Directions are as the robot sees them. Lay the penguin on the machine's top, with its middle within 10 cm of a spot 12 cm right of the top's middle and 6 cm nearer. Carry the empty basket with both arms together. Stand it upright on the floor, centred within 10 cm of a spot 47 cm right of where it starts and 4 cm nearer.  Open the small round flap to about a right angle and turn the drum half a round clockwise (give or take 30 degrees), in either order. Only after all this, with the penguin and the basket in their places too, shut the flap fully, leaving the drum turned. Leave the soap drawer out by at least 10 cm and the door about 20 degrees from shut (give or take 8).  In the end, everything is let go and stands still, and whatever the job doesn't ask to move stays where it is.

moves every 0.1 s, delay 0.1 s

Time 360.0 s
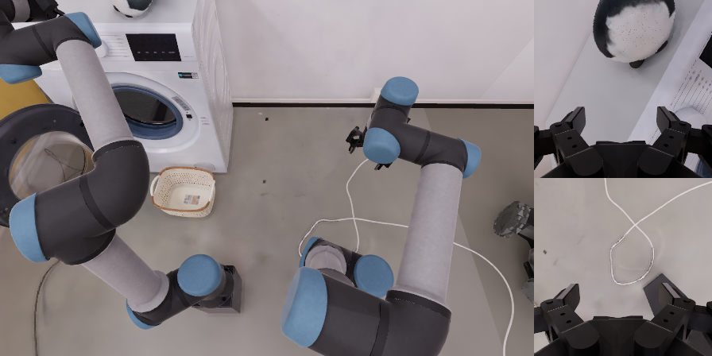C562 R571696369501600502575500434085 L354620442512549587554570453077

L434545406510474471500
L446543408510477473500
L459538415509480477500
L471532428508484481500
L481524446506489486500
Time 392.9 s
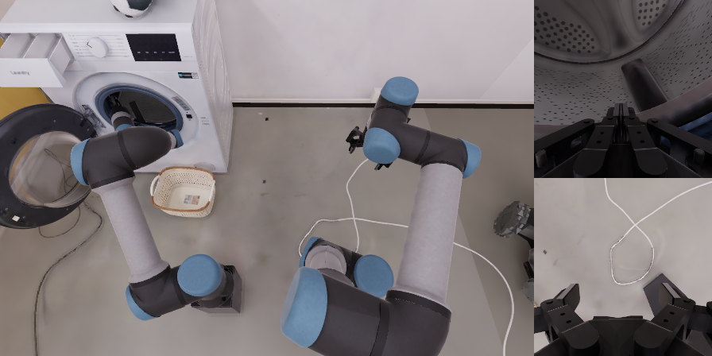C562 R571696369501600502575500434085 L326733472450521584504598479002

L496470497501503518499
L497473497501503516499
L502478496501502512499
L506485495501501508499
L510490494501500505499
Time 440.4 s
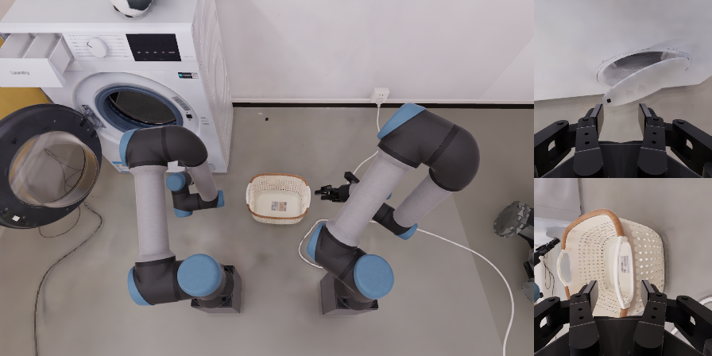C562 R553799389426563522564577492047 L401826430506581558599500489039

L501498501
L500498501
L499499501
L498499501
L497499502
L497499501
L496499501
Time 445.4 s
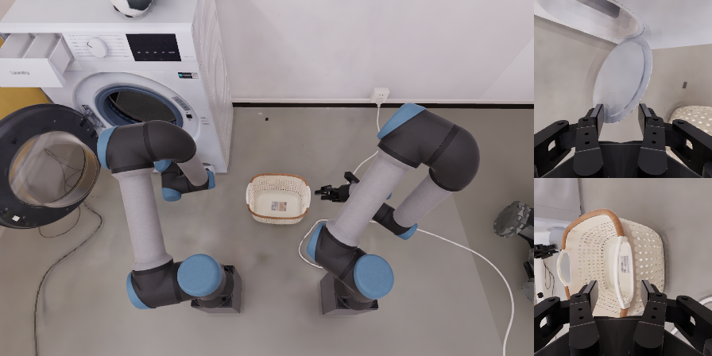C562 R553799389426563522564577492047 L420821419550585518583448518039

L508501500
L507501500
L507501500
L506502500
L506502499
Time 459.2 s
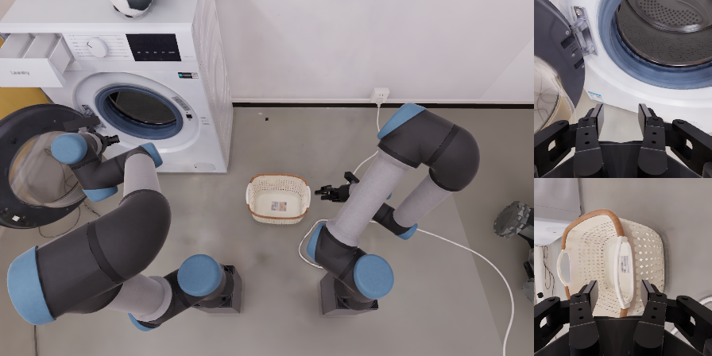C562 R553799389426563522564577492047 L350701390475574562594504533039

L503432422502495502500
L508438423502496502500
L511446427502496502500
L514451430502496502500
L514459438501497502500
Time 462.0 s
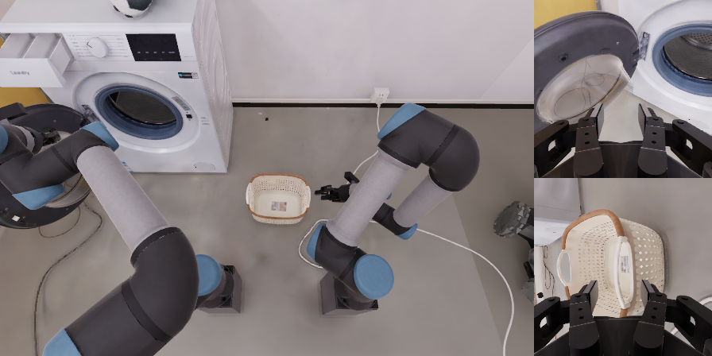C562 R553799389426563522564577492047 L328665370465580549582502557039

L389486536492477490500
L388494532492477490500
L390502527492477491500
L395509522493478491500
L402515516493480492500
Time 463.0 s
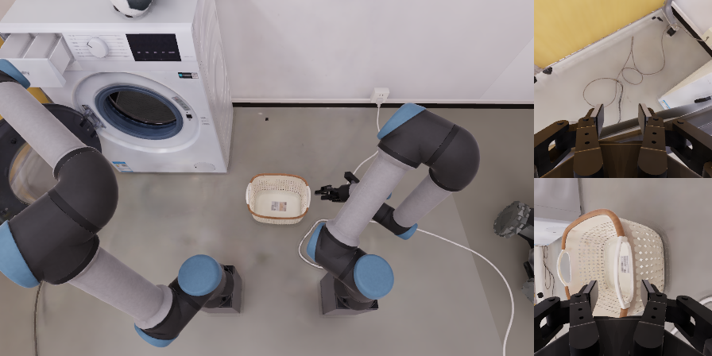C562 R553799389426563522564577492047 L274669381464590524555500583039

L484506499499496499500
L492503499
L496501499
L498500499
hold
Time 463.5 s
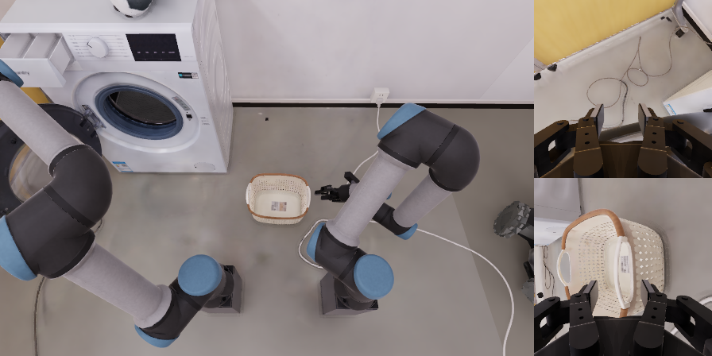C562 R553799389426563522564577492047 L271670381464591522553500585039

hold
hold
hold
hold
L500506500500500500461
L500512500500500500461
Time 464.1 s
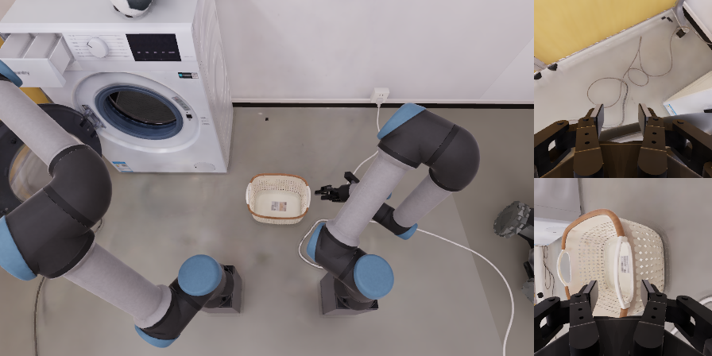C562 R553799389426563522564577492047 L270670380464591522553500585039

L500516500500500500461
L501519500
L503521499500500500472
L504522499500500500488
L505521498
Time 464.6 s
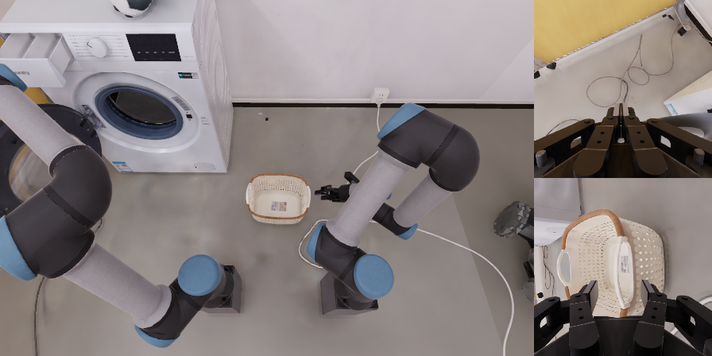C562 R553799389426563522564577492047 L270676380464591522553500585002

L510516496
L515511495
L519506493
L521503493
L523500492
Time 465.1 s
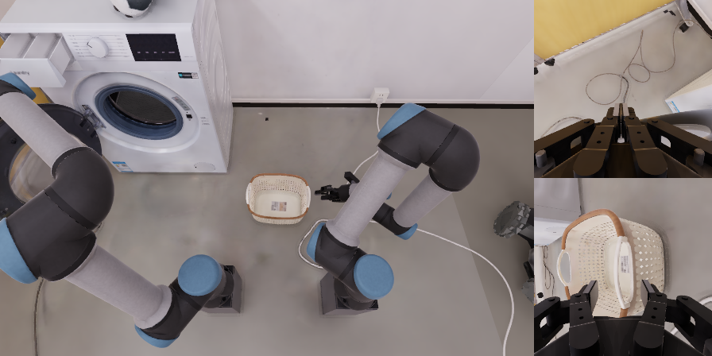C562 R553799389426563522564577492047 L273680379464591522552500585002

L524499492
L525498492
L525498491
L526498491
L526498491
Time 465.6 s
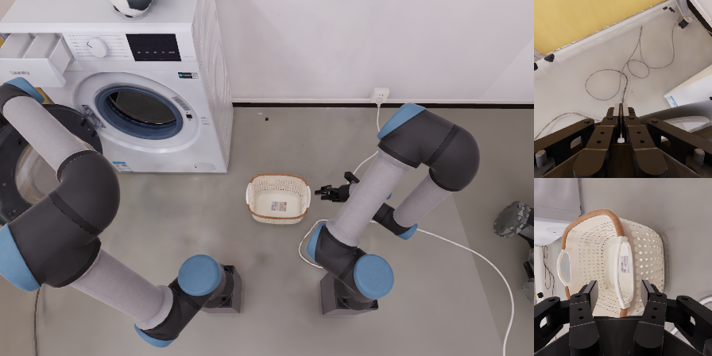C562 R553799389426563522564577492047 L280681376464591522552500585002

L523498492
L523498493
L524498493
L525498494
L526498494
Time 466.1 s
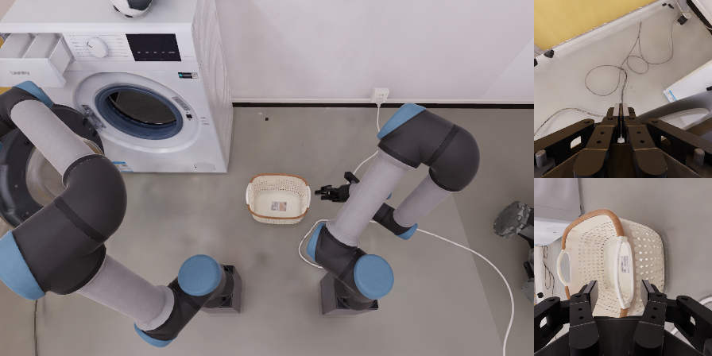C562 R553799389426563522564577492047 L286681373464591522552500585002

L526498494
L527498494
L525498495
L525498496
L525498497
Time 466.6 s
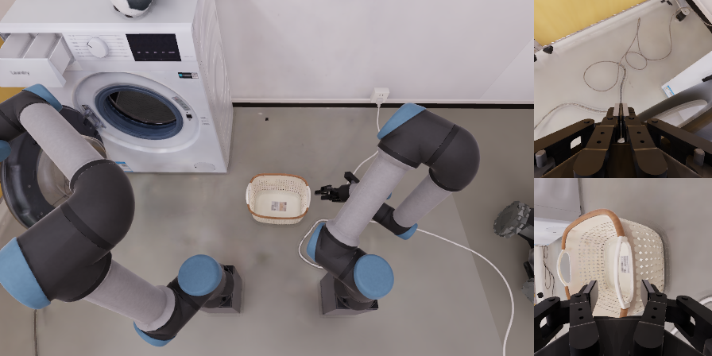C562 R553799389426563522564577492047 L293681372464591522552500585002

L526498497
L527498497
L527498497
L528498498
L526498498
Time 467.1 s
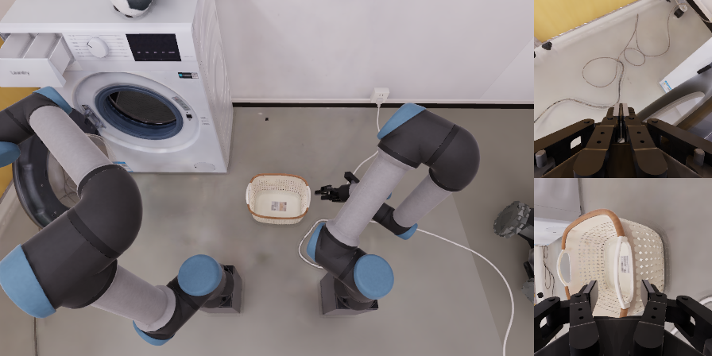C562 R553799389426563522564577492047 L300680371464591522552500585002

L526499499
L526499500
L527499501
L527499501
L528499501
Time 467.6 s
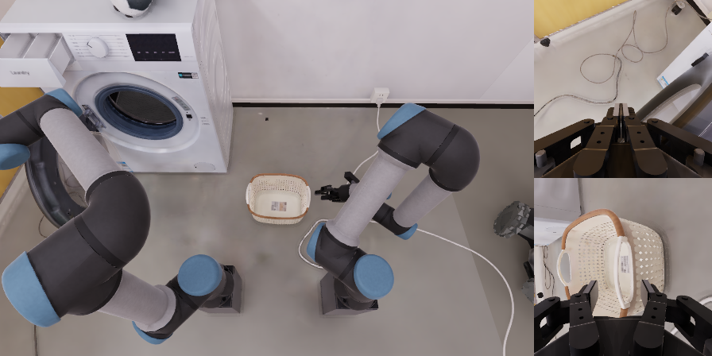C562 R553799389426563522564577492047 L308680371464591522552500585002

L528499501
L527499501
L527499502
L527499503
L527499504
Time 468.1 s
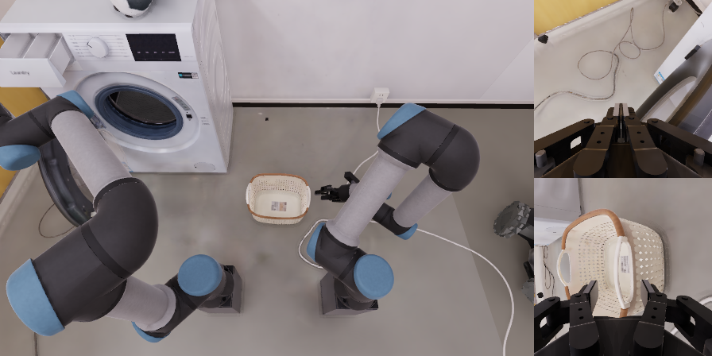C562 R553799389426563522564577492047 L314680371464591522552500585002

L527499505
L528500505
L528500505
L527500505
L527500505
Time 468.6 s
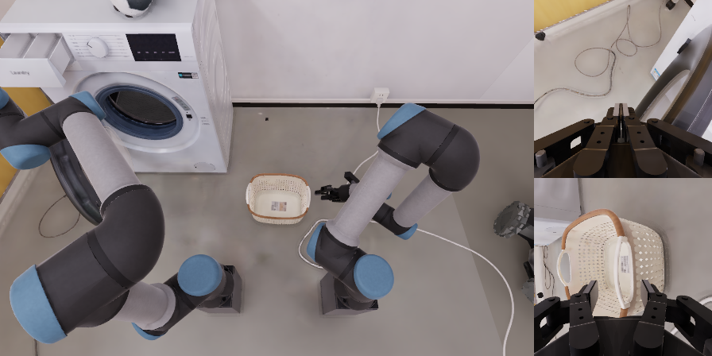C562 R553799389426563522564577492047 L322680373464591522552500585002

L527500506
L527500507
L527500508
L527500508
L527500508
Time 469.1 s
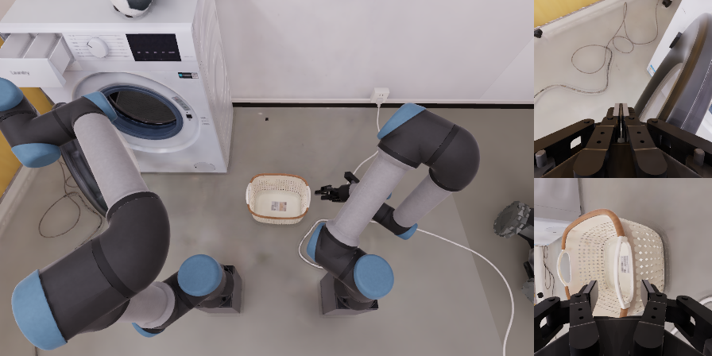C562 R553799389426563522564577492047 L329680375464591522552500585002

L527500508
L526500509
L526500510
L525500511
L525501512
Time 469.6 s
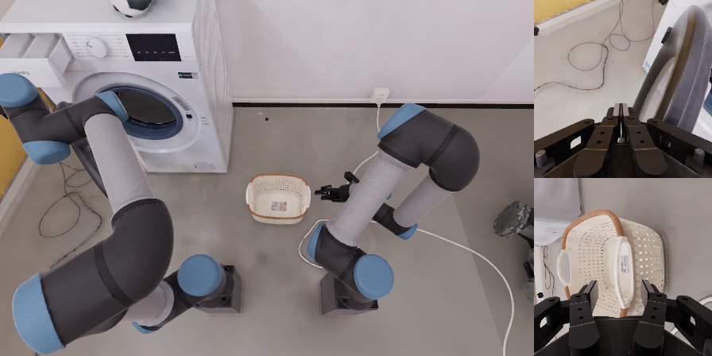C562 R553799389426563522564577492047 L336680378464591522552500585002

L525501512
L525501512
L525501512
L520500509
L520500510
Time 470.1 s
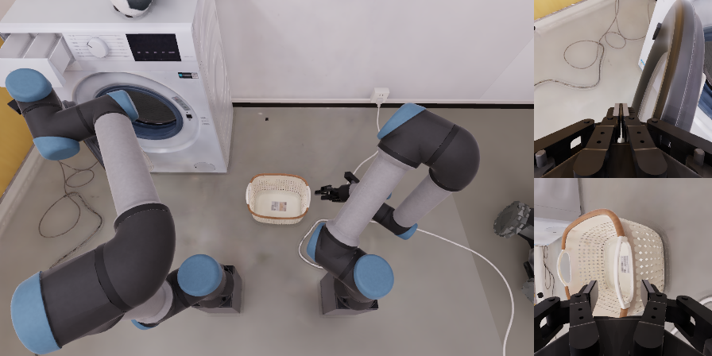C562 R553799389426563522564577492047 L342680382464591522552500585002

L519500511
L520500512
L521500513
L522500514
L523501515
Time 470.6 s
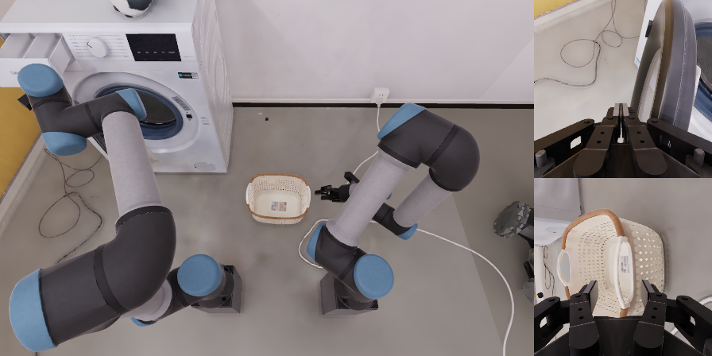C562 R553799389426563522564577492047 L347680385464591522552500585002

L523501515
L519501512
L518500513
L517500513
L518500515
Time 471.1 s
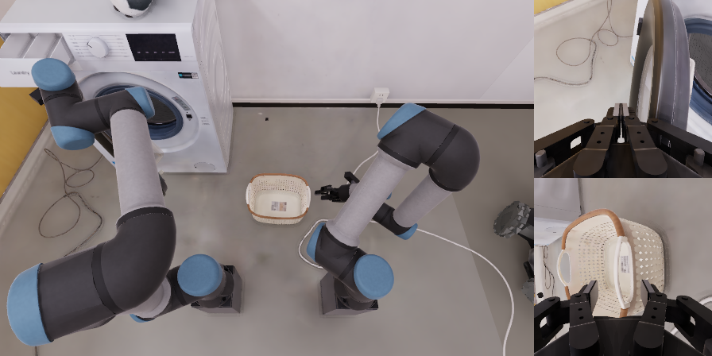C562 R553799389426563522564577492047 L352680390464591522552500585002

L519500517
L519500518
L519500519
L519500520
L516500516
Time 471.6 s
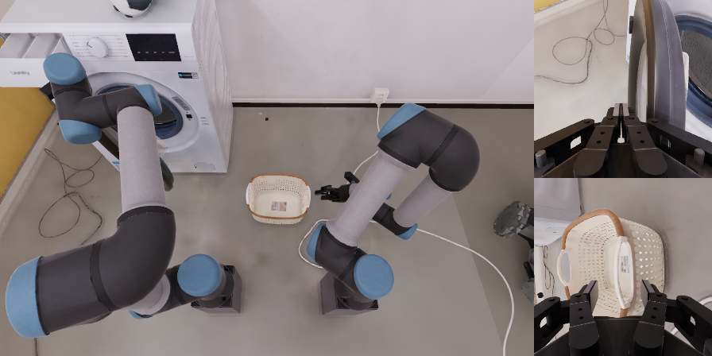C562 R553799389426563522564577492047 L357680395464591522552500585002

L515500517
L515500518
L515500519
L515500521
L516500522
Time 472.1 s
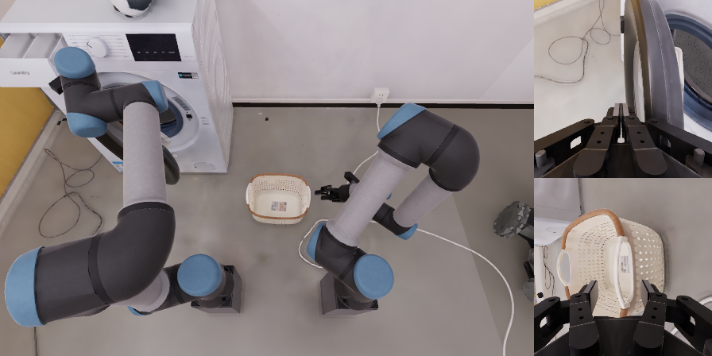C562 R553799389426563522564577492047 L360680400464591522552500585002

L516500522
L516500522
L513500517
L512500516
L511500515
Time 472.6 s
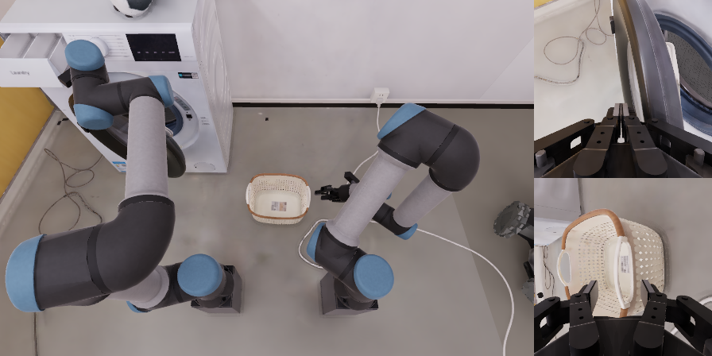C562 R553799389426563522564577492047 L364680405464591522552500585002

L508500512
L507500509
L503495502
L501491496
L499487491
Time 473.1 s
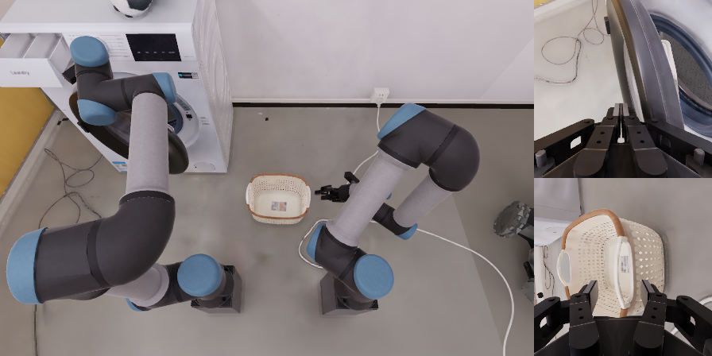C562 R553799389426563522564577492047 L365680408464591522552500585002

L498486489
L498482489
L498479490
L498477491
L499475492
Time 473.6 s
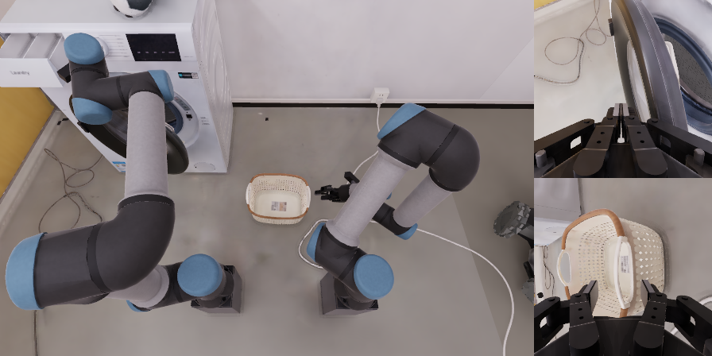C562 R553799389426563522564577492047 L364676405464591521552501585002

L499474492
L499473493
L499476494
L500482495
L500488496
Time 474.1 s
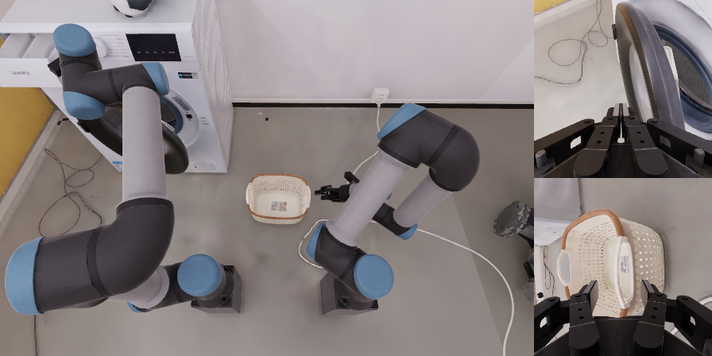C562 R553799389426563522564577492047 L364669403464591521552501585002

L501492497
L501495498
L501496499
L501497499
L501497499
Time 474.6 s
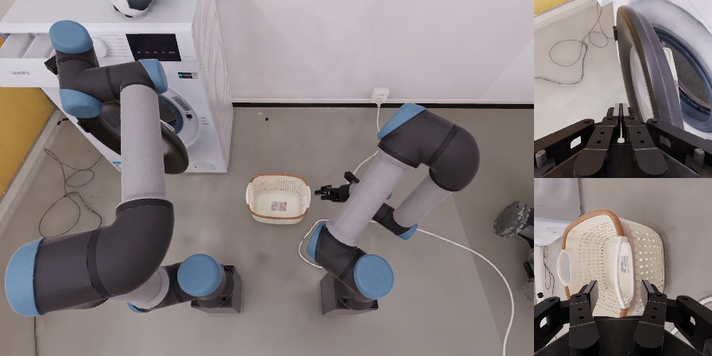C562 R553799389426563522564577492047 L364668403464591522552501585002

L501498499
hold
hold
hold
hold
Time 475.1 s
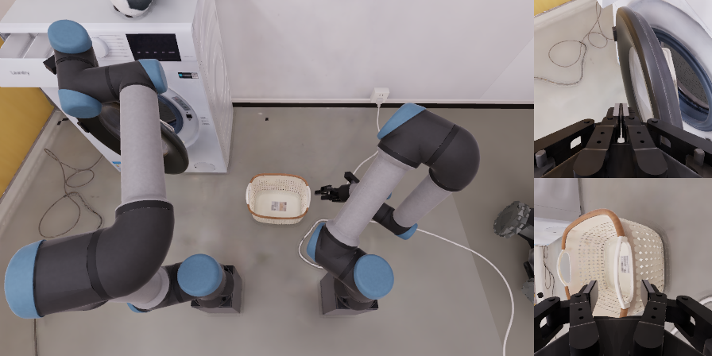C562 R553799389426563522564577492047 L364667402464591522553500585002

hold
L501496498500500500540
L503491495500500500540
L504486492500500500540
L505482490500500500540
L506479490500500500540
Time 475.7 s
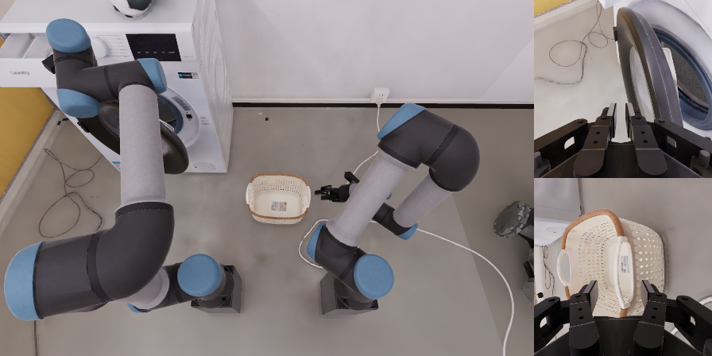C562 R553799389426563522564577492047 L365664401464591522553500585034

L506478489500500500540
L506477489500500500540
L505481491500500500540
L504486494500500500537
L503491496500500500524
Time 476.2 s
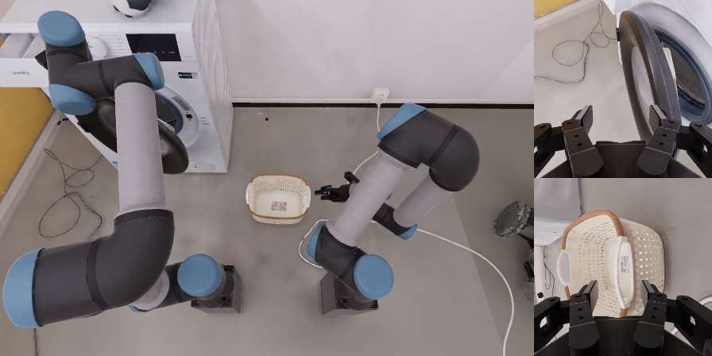C562 R553799389426563522564577492047 L366659398464591522553500585076

L502494498500500500509
L501497500
L501498500
L501498501
hold
